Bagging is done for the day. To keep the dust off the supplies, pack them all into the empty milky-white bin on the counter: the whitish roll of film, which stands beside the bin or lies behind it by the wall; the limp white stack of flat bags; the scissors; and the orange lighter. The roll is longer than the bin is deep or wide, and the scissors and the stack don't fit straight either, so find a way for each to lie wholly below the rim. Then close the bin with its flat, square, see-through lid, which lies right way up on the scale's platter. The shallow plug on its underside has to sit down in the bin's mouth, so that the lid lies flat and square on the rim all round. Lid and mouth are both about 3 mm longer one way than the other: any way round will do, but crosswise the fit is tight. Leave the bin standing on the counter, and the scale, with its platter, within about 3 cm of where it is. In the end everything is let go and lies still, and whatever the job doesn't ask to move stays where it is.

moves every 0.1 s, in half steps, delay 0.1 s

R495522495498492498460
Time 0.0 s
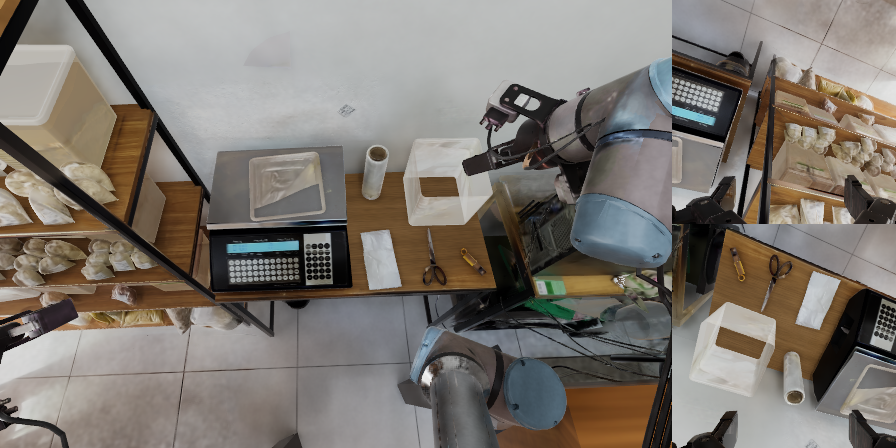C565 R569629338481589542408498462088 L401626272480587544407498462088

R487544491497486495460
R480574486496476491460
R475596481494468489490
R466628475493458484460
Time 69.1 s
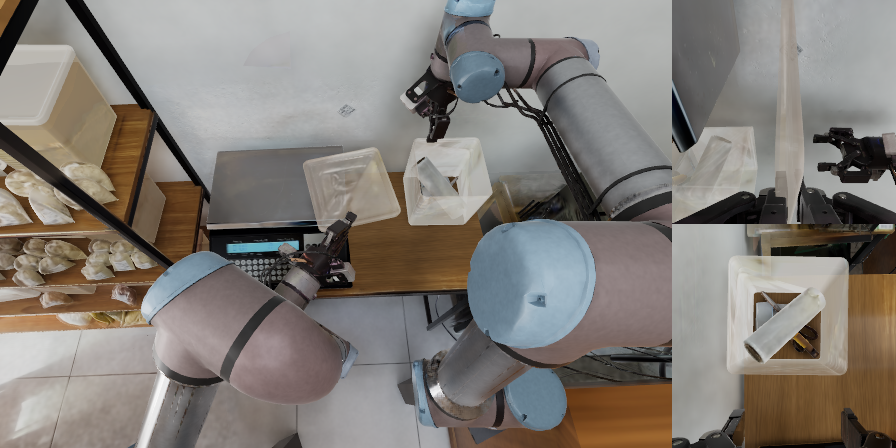C565 R561672391500600500502500400078 L518687342559502581501400501008

L702466550500520500492
L701470556502518500492
L700480562500518500492
L698488567500518500492
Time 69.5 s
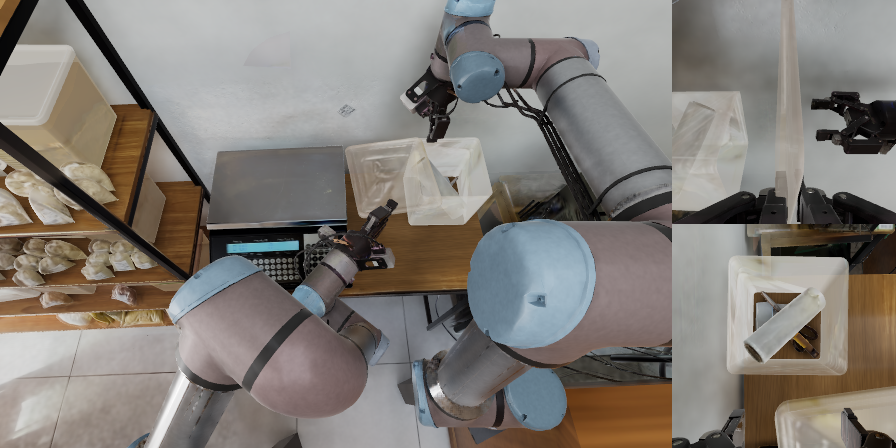C565 R561672391500600500502500400078 L542683348565501576501400501008

L696492571500518500492
L695496575500518500492
L682514570500516500492
L666534565500514500492
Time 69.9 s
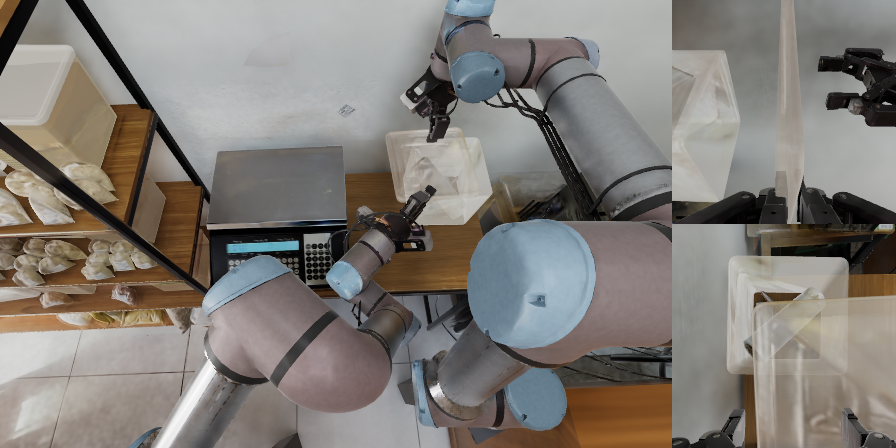C565 R561672391500600500502500400078 L565682356570501571501400501008

L626564551500512500492
L593588535500508500492
L557606522
L532616511
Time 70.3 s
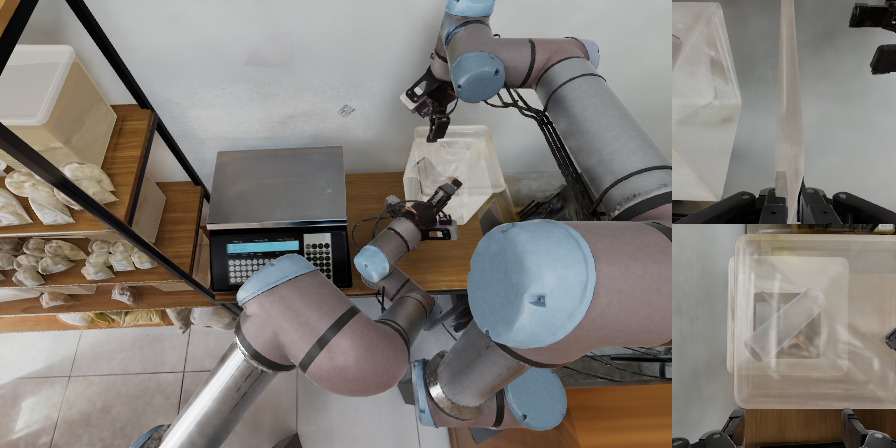C565 R561672391500600500502500400078 L582688363574501567501400501008

L517606506
L508594502
L504566499
L502542498
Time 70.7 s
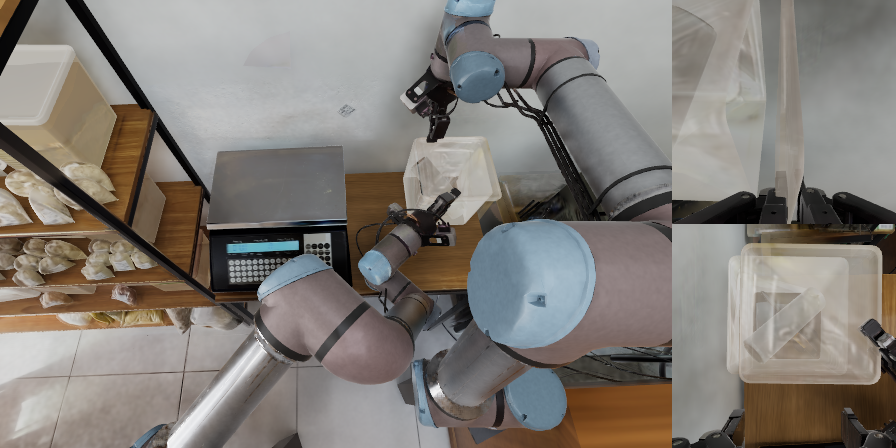C565 R561672391500600500502500400078 L584702364574501567501400501008

L502524498
L502512498
L502504500
hold
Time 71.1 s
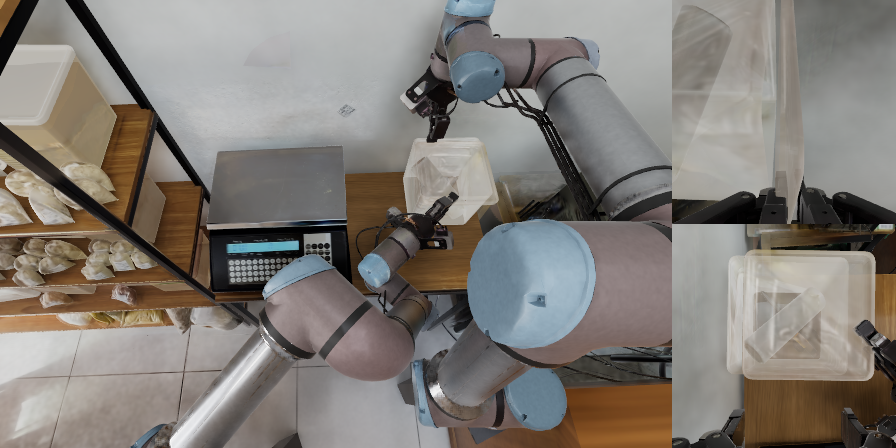C565 R561672391500600500502500400078 L585705364574501567501400501008

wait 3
L501506496
L499514494
L500520492
L500528492
L499524494
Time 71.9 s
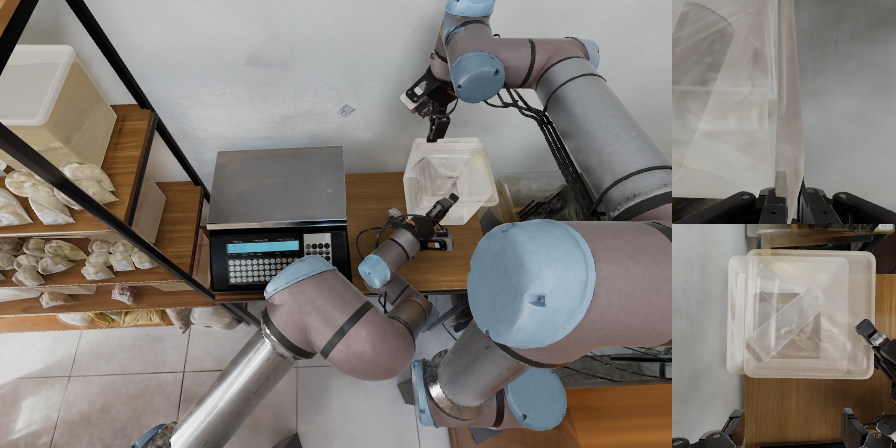C565 R561672391500600500502500400078 L585706364575501567500400501008

L499518496
L498510498
L498504500
hold
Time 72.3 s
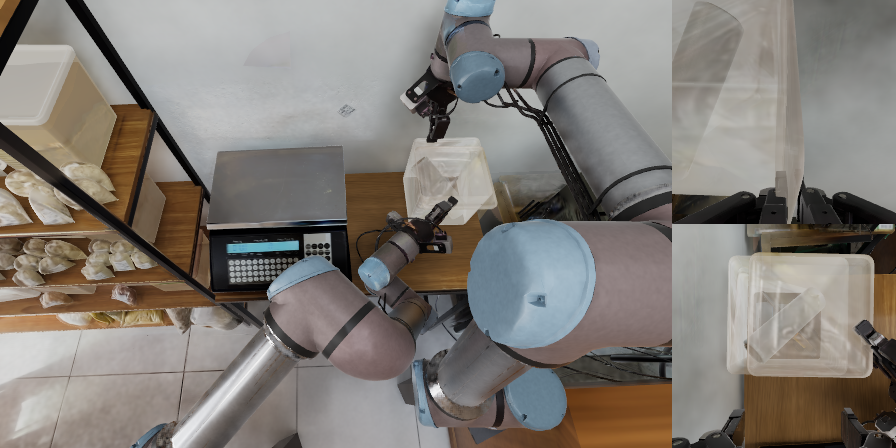C565 R561672391500600500502500400078 L585709363575501567501400501008

hold
hold
hold
L500500500500500500520
L500500500500500500520
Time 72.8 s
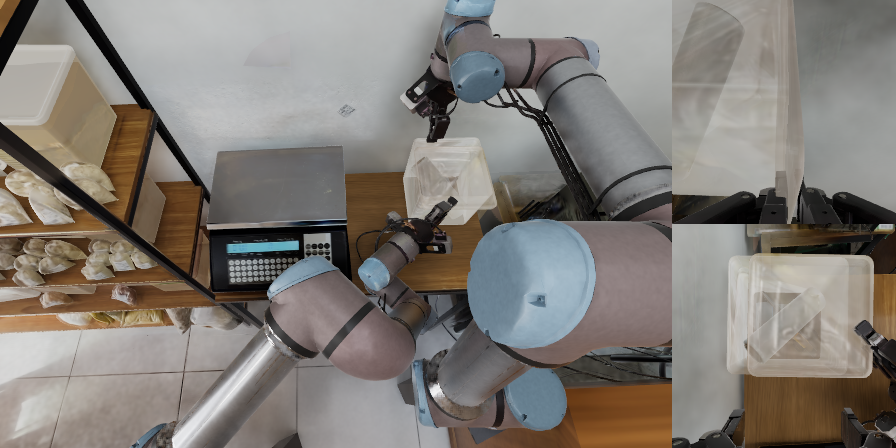C565 R561672391500600500502500400078 L585709363574501567501400501008

L500500500500500500520
L500500500500500500520
L500500500500500500516
hold
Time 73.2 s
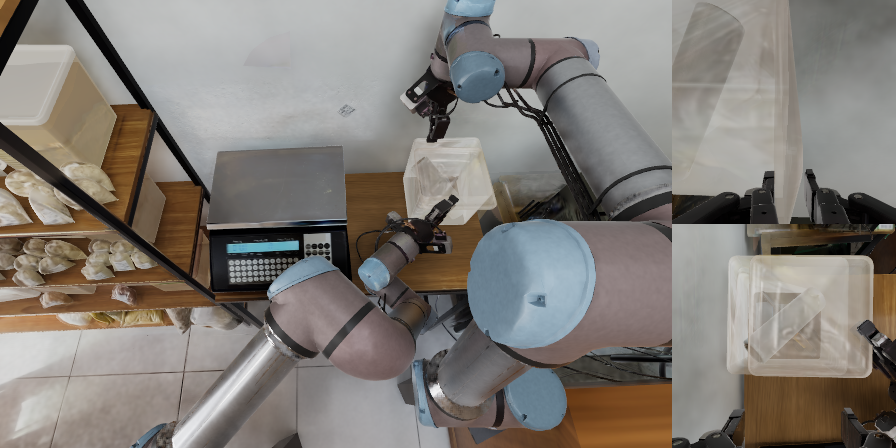C565 R561672391500600500502500400078 L585709363574501567501400501028

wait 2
L507500485500506500500
L513500468500514500500
L521500445500522500500
L529498426500530500500
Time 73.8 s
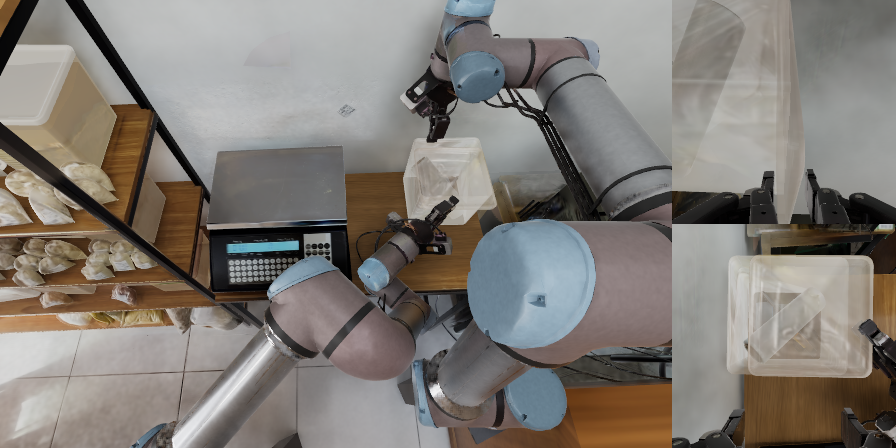C565 R561672391500600500502500400078 L585709361576501565501400501028

L528482432500528500500
L524470442500524500500
L517464467500516500500
L511460488500510500500
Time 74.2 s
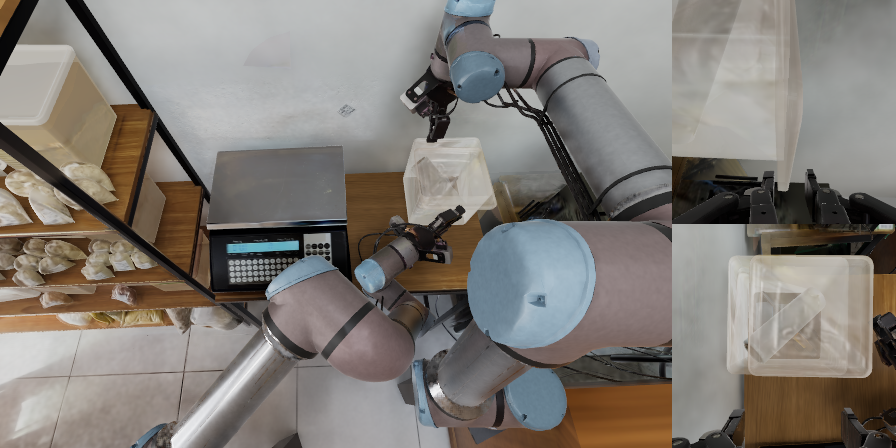C565 R561672391500600500502500400078 L588708354583501556501400501028

L506470509
L501478525
L501486537
L500488541
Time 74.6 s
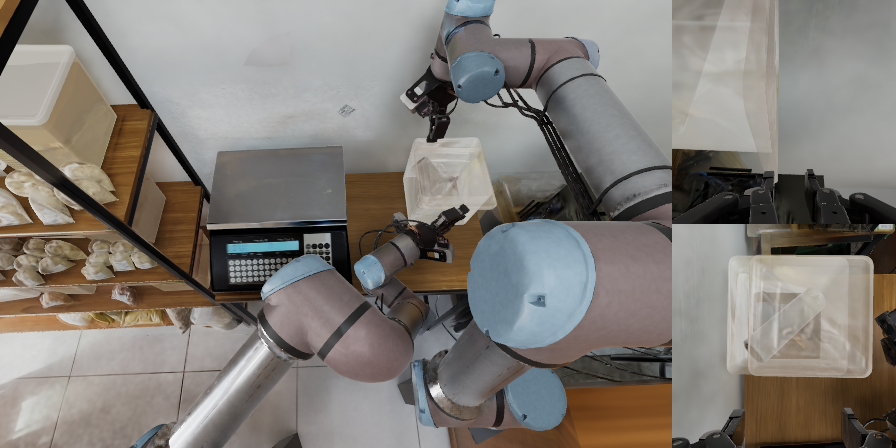C565 R561672391500600500502500400078 L589705354584502554501400501028

L499494545
L499500545
L499502543
L500502541
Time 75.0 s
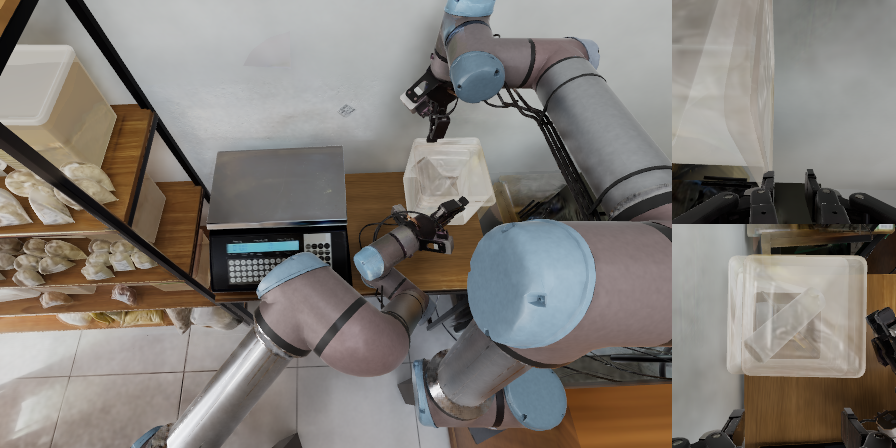C565 R561672391500600500502500400078 L589704359584501554501400501028

L500502531
L500502520
L500502512
L501502506
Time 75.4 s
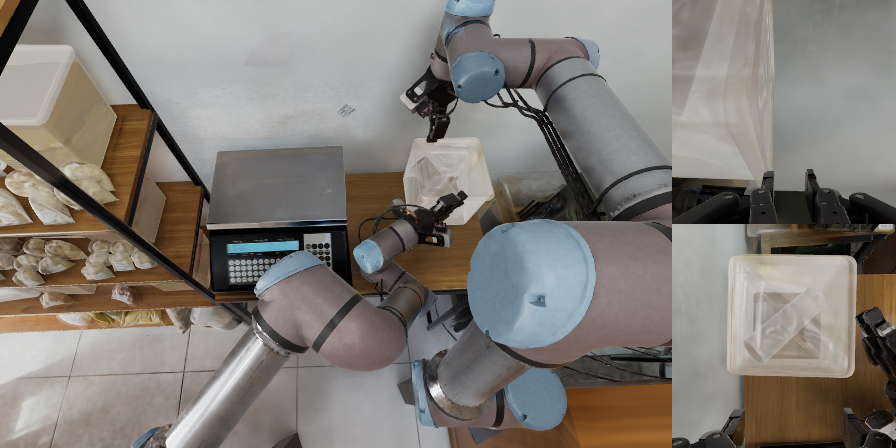C565 R561672391500600500502500400078 L589704363584501554501400501028

hold
hold
hold
hold
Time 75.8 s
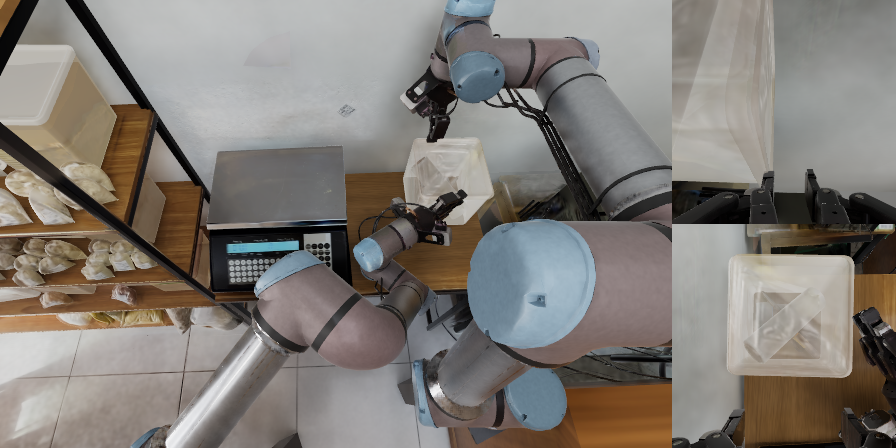C565 R561672391500600500502500400078 L589704364584501554501400501028

hold
L500500500
L501500504
L501502506
L500502508
L500502508
L501500506
L499500504
hold
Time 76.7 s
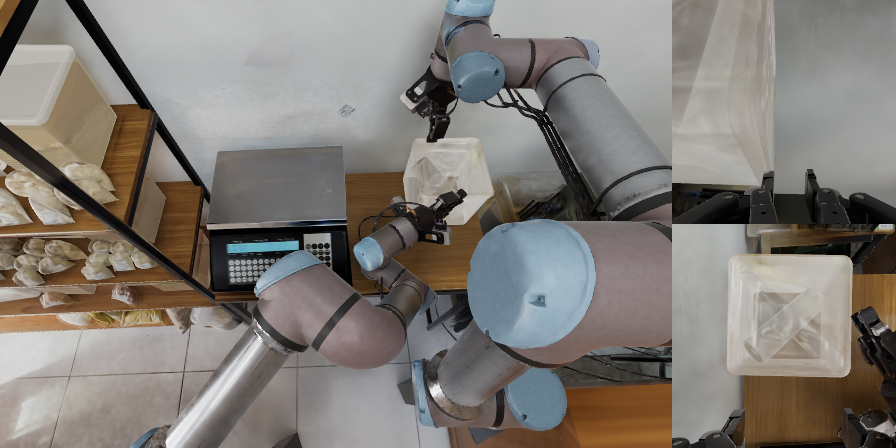C565 R561672391500600500502500400078 L589704364584501554501400501028

hold
hold
hold
L500498488500500500540
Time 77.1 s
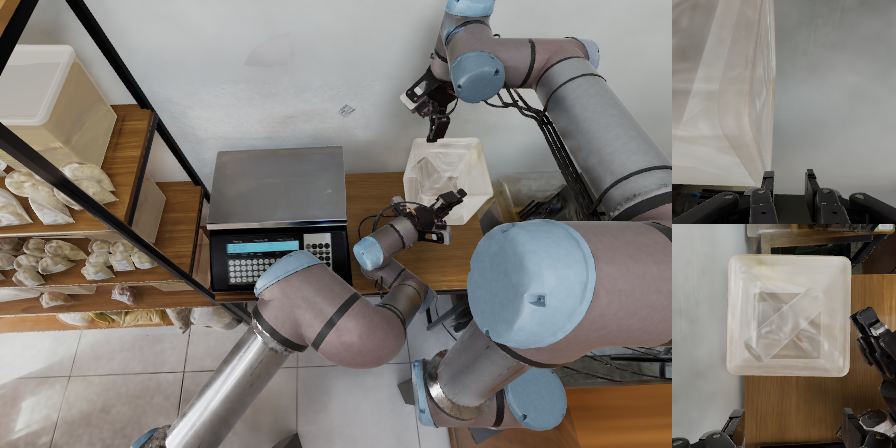C565 R561672391500600500502500400078 L589704364584501554501400501028

L501496474500500500540
L502476451500500500540
L502452431502500498540
L501406437502500498540
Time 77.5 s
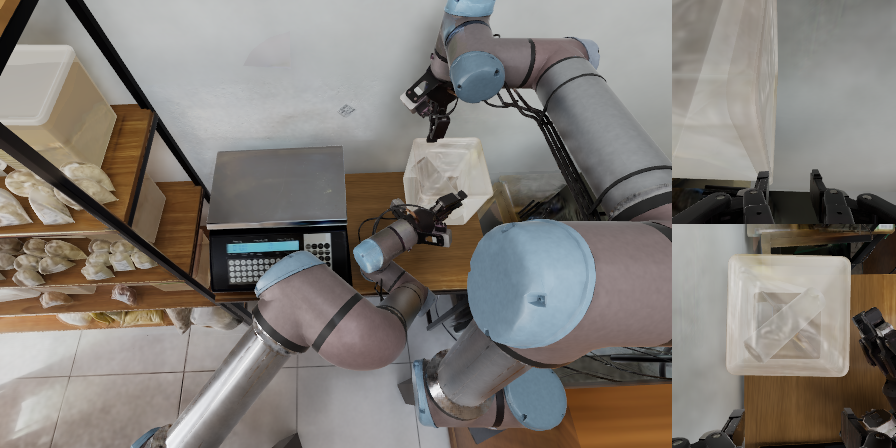C565 R561672391500600500502500400078 L589704362584502554501400501044

L501370447502500498536
L500356461502500498522
L499352473500500500519
L500376482500500500515
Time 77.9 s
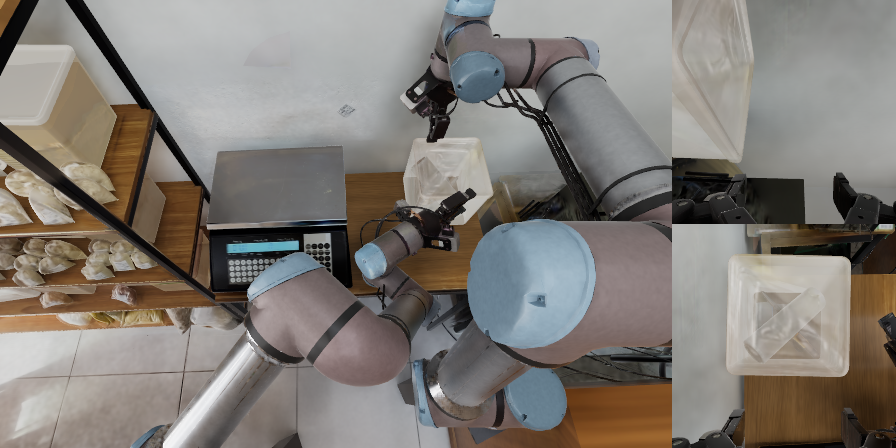C565 R561672391500600500502500400078 L589692356584501554501400501078

L501398486500500500505
L500430490
L502456492
L501474496
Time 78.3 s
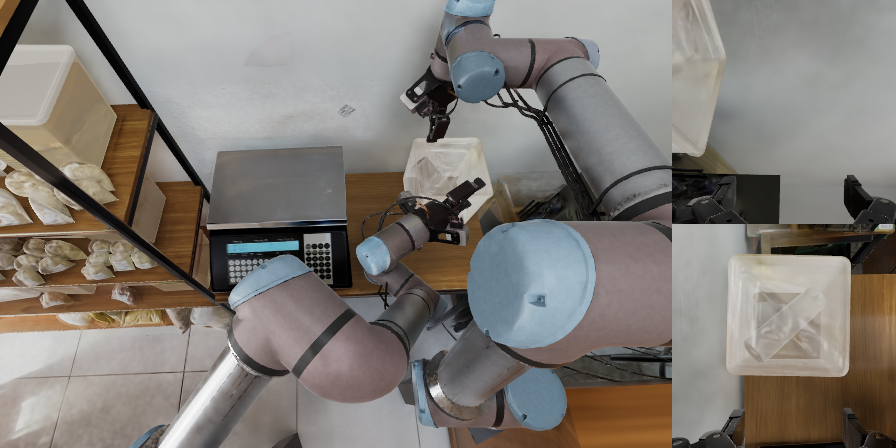C565 R561672391500600500502500400078 L589679354584501553501400501087

L501484496
L500490498
L500494498
hold
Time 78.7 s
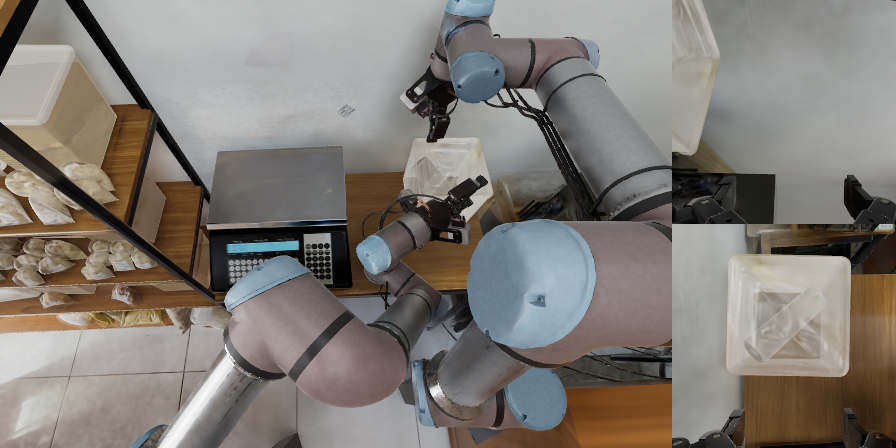C565 R561672391500600500502500400078 L590677354584501553501400501087

hold
hold
hold
hold
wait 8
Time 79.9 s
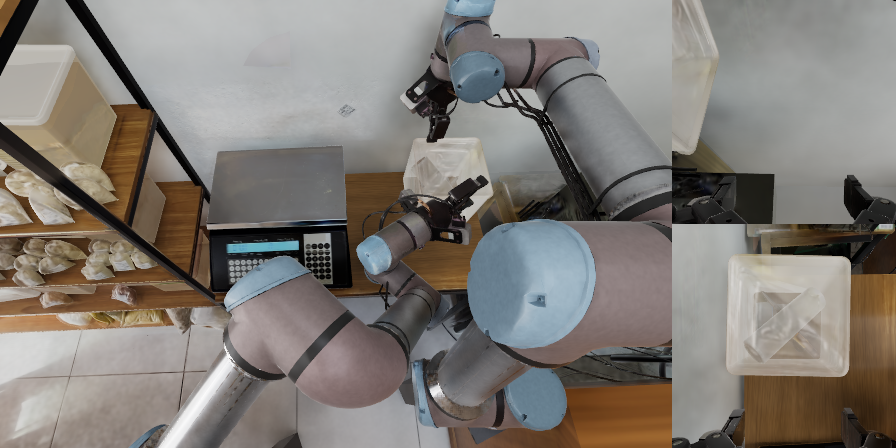C565 R561672391500600500502500400078 L590677353584501554501400501087

hold
